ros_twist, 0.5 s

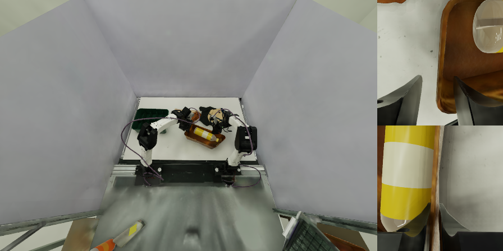R 296 -210 75, 5 71 -70, 88 -36 -31, 8. L 312 15 92, 19 -30 -94, -47 -86 18, 40. Camera -164 -13 964, 52 1 -86, 0 -100 -1

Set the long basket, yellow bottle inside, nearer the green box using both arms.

right_twist: {linear: {x: 0.000, y: -0.001, z: -0.001}, angular: {x: -0.01, y: 0.00, z: 0.00}}
right_gripper: {position: 0.000}
left_twist: {linear: {x: -0.001, y: 0.000, z: -0.001}, angular: {x: 0.00, y: 0.00, z: 0.00}}
left_gripper: {position: 0.040}
